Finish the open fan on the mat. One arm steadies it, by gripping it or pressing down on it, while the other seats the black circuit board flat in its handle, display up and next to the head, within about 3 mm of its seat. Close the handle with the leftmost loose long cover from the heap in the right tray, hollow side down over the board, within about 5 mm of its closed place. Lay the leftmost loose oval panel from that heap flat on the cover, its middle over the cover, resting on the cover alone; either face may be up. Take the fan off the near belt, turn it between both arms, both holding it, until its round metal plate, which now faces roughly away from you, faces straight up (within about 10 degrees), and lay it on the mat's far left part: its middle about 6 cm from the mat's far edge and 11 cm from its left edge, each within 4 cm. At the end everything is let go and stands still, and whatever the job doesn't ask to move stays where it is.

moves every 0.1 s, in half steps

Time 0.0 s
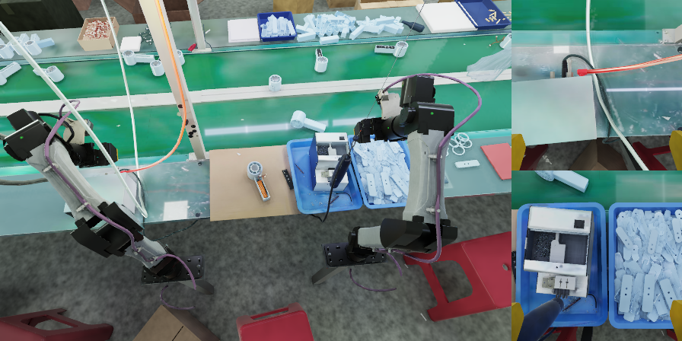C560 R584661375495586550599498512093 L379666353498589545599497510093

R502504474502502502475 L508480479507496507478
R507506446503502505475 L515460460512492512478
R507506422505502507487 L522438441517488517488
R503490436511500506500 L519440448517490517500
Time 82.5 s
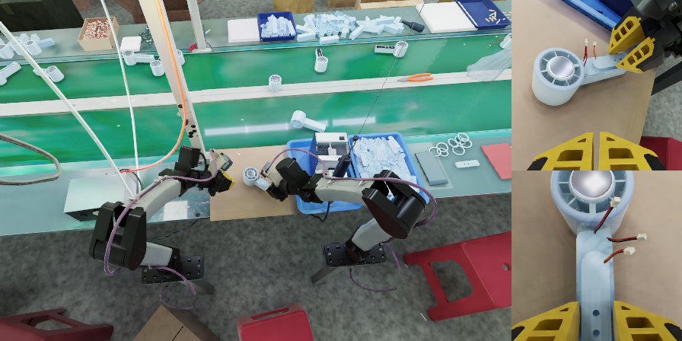C560 R507727361447576537556499583018 L476710356578558522548466420000

hold
R500500500500500500514
R500500500500500500507
hold
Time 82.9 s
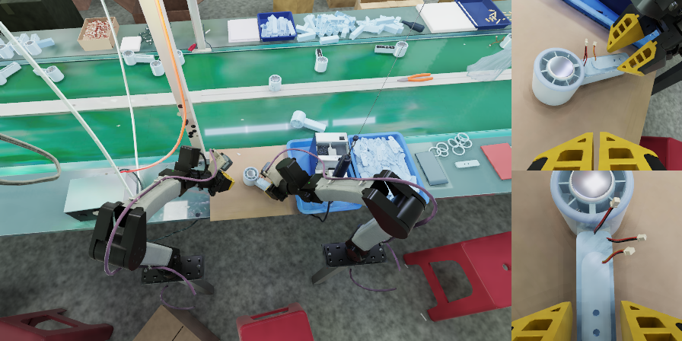C560 R507727361447576537556499583026 L476710356578558522548466420000

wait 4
R500496500
R500492500
R500486500
R500482500
R505470497
R507458495
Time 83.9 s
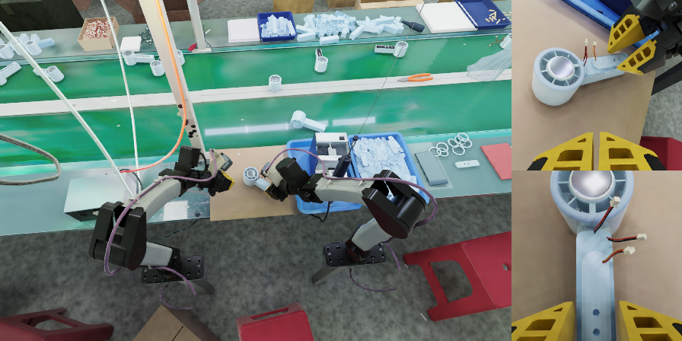C560 R507727361447576537556499583024 L476710356578558522548466420000

R528430466498498500500
R545404439498496500500
R558396408496492499507
R565410389490490496507
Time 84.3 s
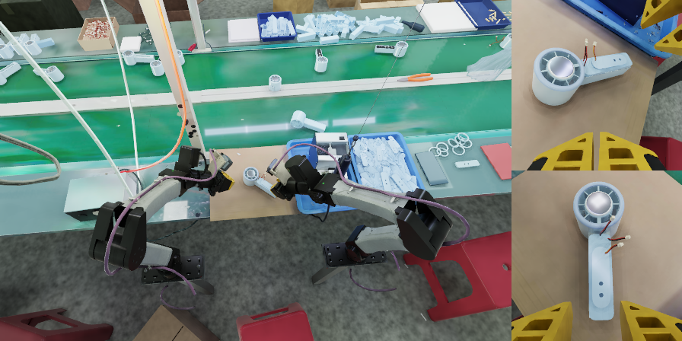C560 R511713356444573539555498583027 L476710356578558522548466420000

R574432376483488491509
R582444376480490488506
R595440384479494490508
R602436389481494495506
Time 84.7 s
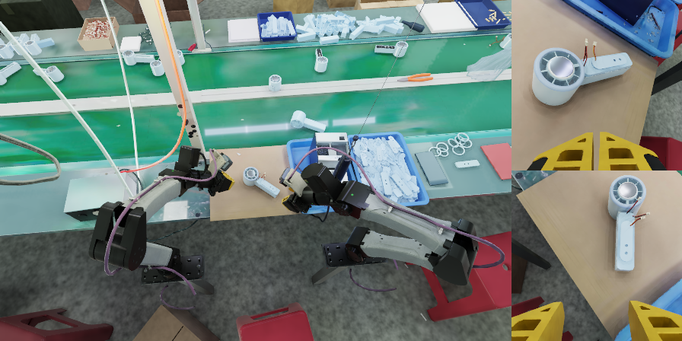C560 R522698339440573533549500587040 L476710356578558522548466420000

R605446408481498495505
R602462422481498493500
R595472431479498492500
R570488445481496493500
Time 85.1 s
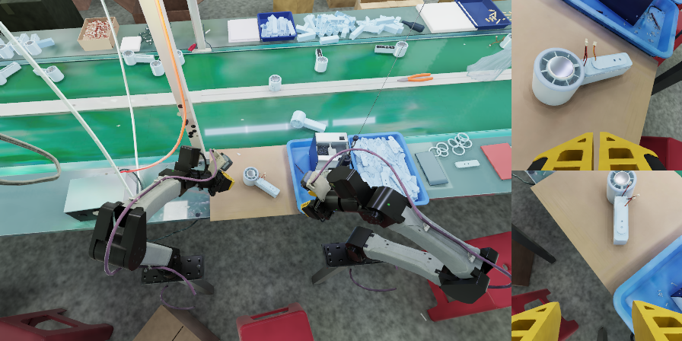C560 R535689332441573533551502586043 L476710356578558522548466420000

R571484451487496494500
R576476456491498494500
R588466462494502497500
R562474458494496499500
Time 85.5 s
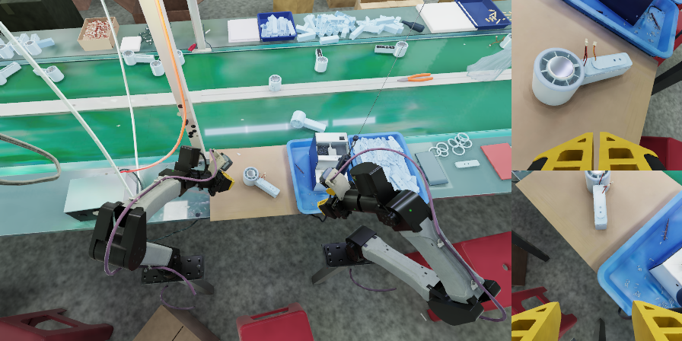C560 R548684333446574540560501580043 L476710356578558522548466420000

R552482468496494497500
R546486481499494496500
R558478506505504497500
R526484490502492500500
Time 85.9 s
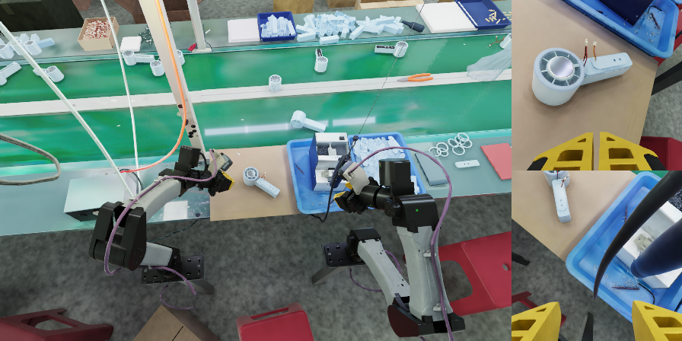C560 R560681337457575550571495570043 L476710356578558522548466420000

R513488492501480504500
R510486502503478509500
R528480525504492511500
R506482511504484511500
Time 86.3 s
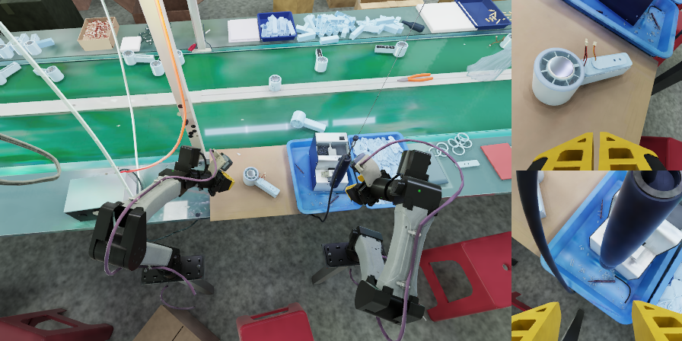C560 R569681343461576552574493567043 L476710356578558522548466420000

R502480512508480513500
R509476520511482516500
R525476535511488520500
R507480521507486519500
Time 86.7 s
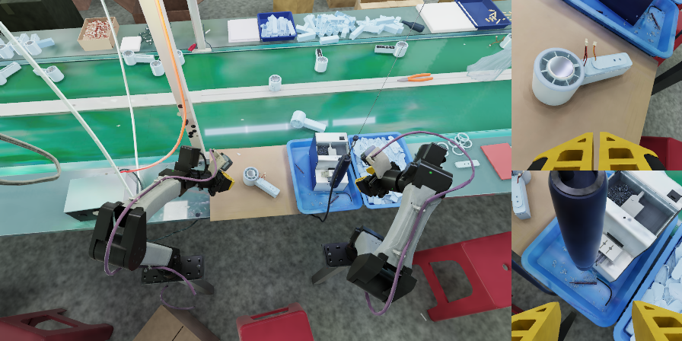C560 R577681350458574552572492569043 L476710356578558522548466420000

R499478530507482517500
R501472543509482518500
R510470559511484518500
R503474543509488518500
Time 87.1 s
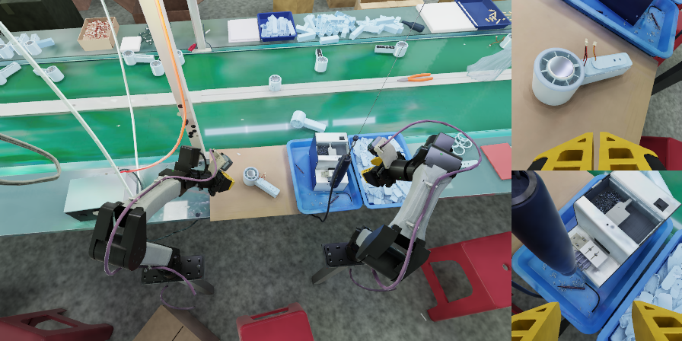C560 R582681358452573549568495573043 L476710356578558522548466420000

R495480552508486515500
R488476559508484513500
R487474577506482515500
R482478558503484517500
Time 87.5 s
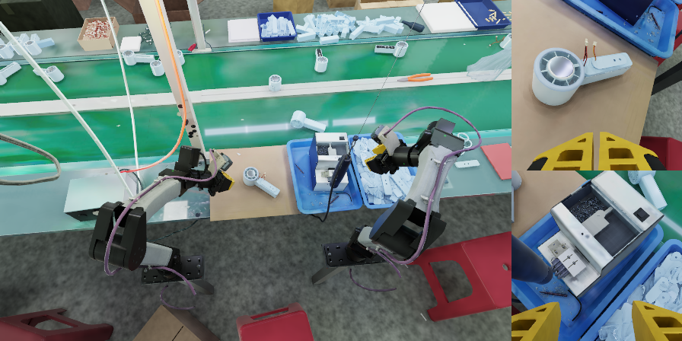C560 R585682367449573546564496577043 L476710356578558522548466420000

R476482557501486516500
R469480562502486514500
R463484575500484514500
R468486556497490516500
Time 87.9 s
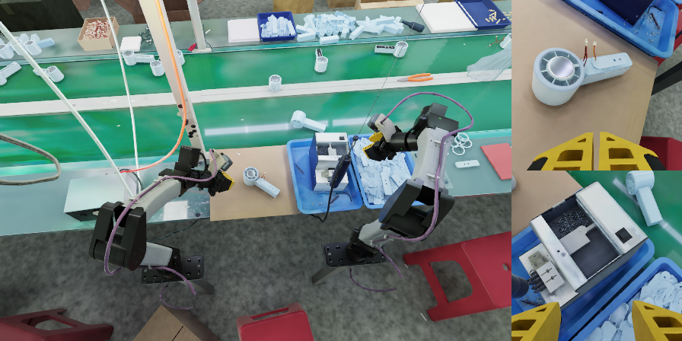C560 R585682379446573542557496582043 L476710356578558522548466420000

R469490554495492515500
R466490559494492513500
R459494572494490513500
R465496551492492513500
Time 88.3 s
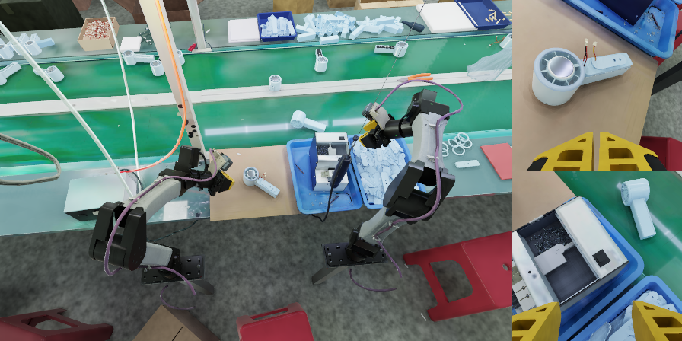C560 R583684390443572539553496585043 L476710356578558522548466420000

R468500547492494513500
R465500553490494511500
R458506568490492511500
R461508548490494511500
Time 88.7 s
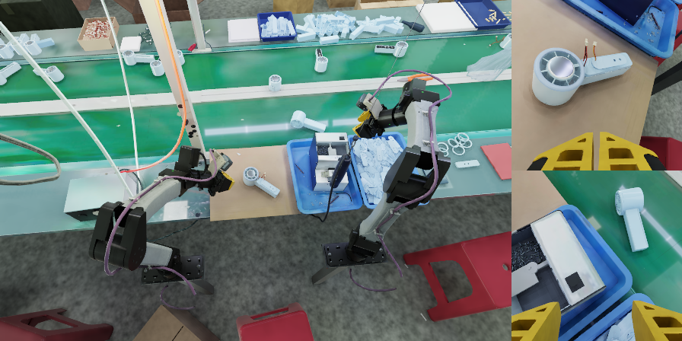C560 R580686403440572535548497588043 L476710356578558522548466420000

R464514545488496508500
R463512549489496506500
R458514566491492507500
R462516544488494508500
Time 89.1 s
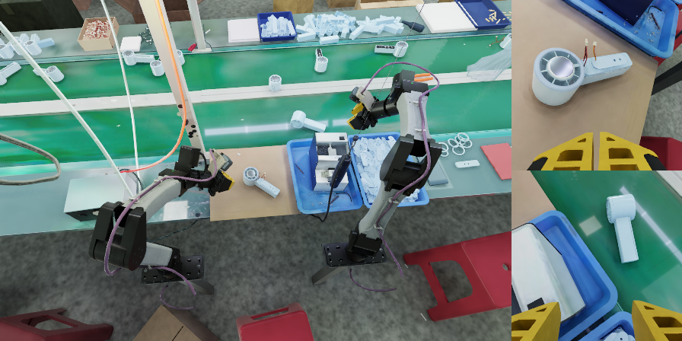C560 R577690414440573533545497589043 L476710356578558522548466420000

R463526536487496508500
R461530538487496508500
R457534554489494506500
R459528536488494508500
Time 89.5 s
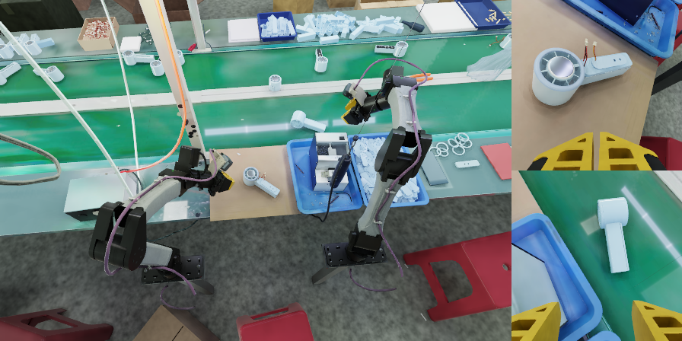C560 R575695423439573530542497591043 L476710356578558522548466420000

R460538530488494508500
R461542528489494506500
R457550541491492507500
R459542528489494506500
